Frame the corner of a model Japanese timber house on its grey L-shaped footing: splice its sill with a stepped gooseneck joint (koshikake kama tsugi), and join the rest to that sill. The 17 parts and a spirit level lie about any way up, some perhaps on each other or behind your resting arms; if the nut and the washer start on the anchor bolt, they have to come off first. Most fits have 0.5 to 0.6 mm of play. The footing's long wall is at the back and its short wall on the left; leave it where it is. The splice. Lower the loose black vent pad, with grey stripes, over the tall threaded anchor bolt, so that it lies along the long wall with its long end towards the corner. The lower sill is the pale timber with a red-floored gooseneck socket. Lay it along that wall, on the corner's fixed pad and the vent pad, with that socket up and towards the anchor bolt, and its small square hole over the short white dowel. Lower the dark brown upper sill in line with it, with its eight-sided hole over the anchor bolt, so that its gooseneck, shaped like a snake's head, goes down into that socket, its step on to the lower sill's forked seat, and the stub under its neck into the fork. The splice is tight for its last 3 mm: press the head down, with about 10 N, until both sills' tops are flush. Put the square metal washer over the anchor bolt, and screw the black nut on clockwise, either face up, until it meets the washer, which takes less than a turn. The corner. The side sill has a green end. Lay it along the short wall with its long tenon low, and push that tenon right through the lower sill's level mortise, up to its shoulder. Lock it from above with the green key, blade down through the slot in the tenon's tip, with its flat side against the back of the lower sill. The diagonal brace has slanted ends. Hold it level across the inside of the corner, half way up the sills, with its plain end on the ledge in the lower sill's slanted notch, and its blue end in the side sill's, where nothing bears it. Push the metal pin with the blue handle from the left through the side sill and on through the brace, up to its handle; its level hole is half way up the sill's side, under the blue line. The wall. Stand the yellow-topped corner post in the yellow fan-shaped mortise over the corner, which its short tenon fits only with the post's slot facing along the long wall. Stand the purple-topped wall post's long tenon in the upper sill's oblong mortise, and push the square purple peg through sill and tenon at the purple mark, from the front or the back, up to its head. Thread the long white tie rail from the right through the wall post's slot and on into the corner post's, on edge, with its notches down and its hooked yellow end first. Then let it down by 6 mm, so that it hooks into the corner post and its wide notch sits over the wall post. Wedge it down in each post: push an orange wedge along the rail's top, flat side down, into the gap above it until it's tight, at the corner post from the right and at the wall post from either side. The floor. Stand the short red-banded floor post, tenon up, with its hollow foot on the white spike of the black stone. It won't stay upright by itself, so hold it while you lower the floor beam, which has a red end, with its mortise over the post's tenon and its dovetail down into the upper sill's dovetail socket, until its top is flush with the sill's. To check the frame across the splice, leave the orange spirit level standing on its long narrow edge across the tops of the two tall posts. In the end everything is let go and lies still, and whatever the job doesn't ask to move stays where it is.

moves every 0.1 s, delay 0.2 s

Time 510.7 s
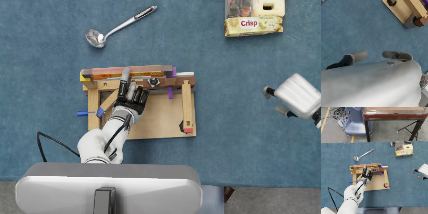C581 R579730292472596498434483573032e595645237 L479724312493502600500600499039e474622234

L499502499
L499502499
L499502499
L499502499
L499502499
L500500500
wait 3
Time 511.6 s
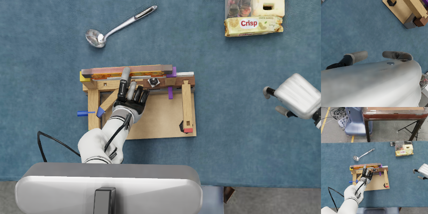C581 R579730292472596498434483573032e595645237 L479724312493501600500600499039e474623234

L500500500500500500514
L500500500500500500506
L500500500500500500505
hold
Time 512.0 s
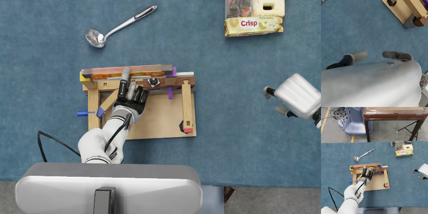C581 R579730292472596498434483573032e595645237 L479724312492502600500600498039e474623234

hold
hold
L500500499500500500515
L500500498500500500515
L500500498500500500510
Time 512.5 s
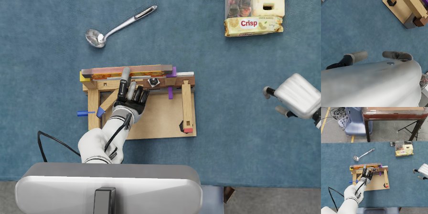C581 R579730292472596498434483573032e595645237 L479724312492502600500600498042e474623234

L501499500501500500505
hold
hold
hold
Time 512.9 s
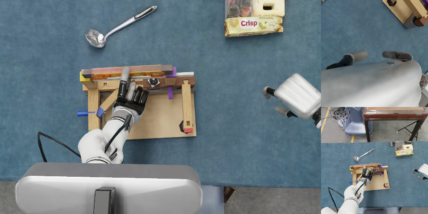C581 R579730292472596498434483573032e595645237 L479724312492501600500600499049e475623234

hold
L500500497
L500500494
L500500484
L501500475
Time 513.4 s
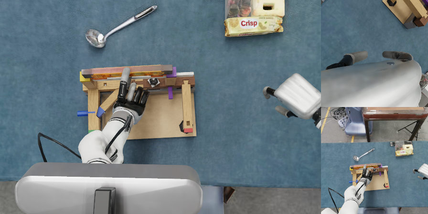C581 R579730292472596498434483573032e595645237 L479724310492501600500600499049e476623232

L489502474498498497509
L478502478497495494509
L468502488496493491506
L466502496496492490500
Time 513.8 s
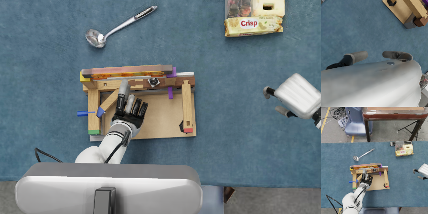C581 R579730292472596498434483573032e595645237 L476725302490503599503600498052e477621230

L468501499496492492500
L469501499496493492500
L466502499496492491500
L467502499496492492500
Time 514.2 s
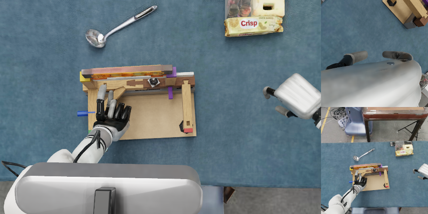C581 R579730292472596498434483573032e595645237 L463726299480510598516598493054e465618238

L468501499496493491500
L466501500496492490500
L467502499496492492500
L468502499496493492500
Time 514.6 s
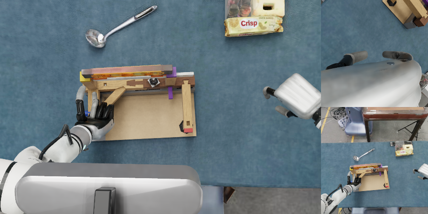C581 R579730292472596498434483573032e595645237 L450726298472519594529595490054e446616245

L466501500496492491500
L467501501497493492500
L468501500497493492500
L465501500496492491500
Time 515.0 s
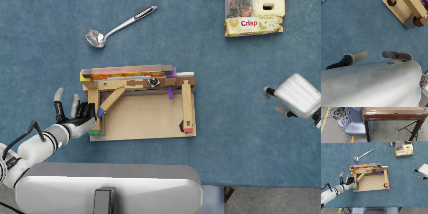C581 R579730292472596498434483573032e595645237 L437728297464529589542590488054e424615244

L467500501497494493500
L466499502498495494500e470503482
L465500501497494493500e486501490
L468499501498497494500
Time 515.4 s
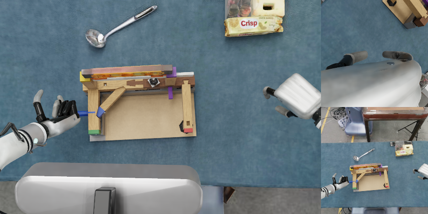C581 R579730292472596498434483573032e595645237 L424729296458540582555583488054e404617237

L470500500498497495500
L473501500498495495500
L476501500498496495500
L482502499498497495500
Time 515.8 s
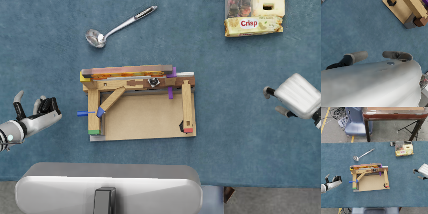C581 R579730292472596498434483573032e595645237 L410729296455548576565576491054e401618235

L485501499499498497500
L488501499499498498500
L490501499499498498500
L491502499499498498500
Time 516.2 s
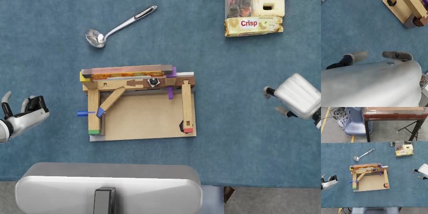C581 R579730292472596498434483573032e595645237 L404729296455551573569572492054e399619235

L491502499
L491501499499499499500
L491501499498498498500
L494501499
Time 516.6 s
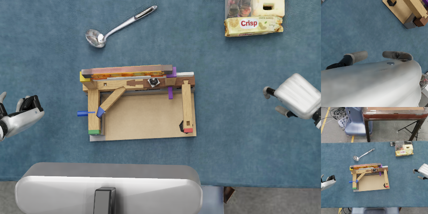C581 R579730292472596498434483573032e595645237 L401730296455554571571570493054e398620235

L497501500
hold
hold
hold
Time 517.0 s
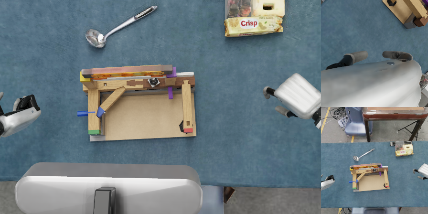C581 R579730292472596498434483573032e595645237 L399730296454555570572569493054e398621236

hold
hold
hold
hold
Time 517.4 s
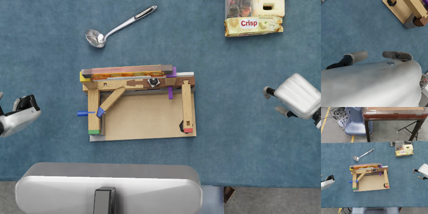C581 R579730292472596498434483573032e595645237 L399730296454555570572569493054e398621236

hold
hold
hold
hold
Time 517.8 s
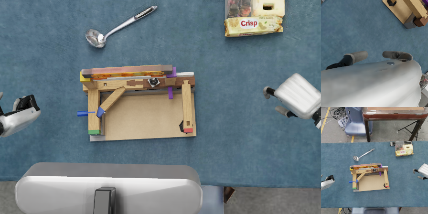C581 R579730292472596498434483573032e595645237 L399730296454555570572569493054e398621236

hold
hold
hold
hold
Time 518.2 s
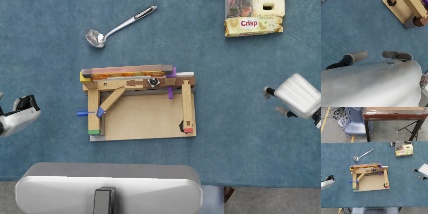C581 R579730292472596498434483573032e595645237 L399730296454555570572569493054e398621236

done
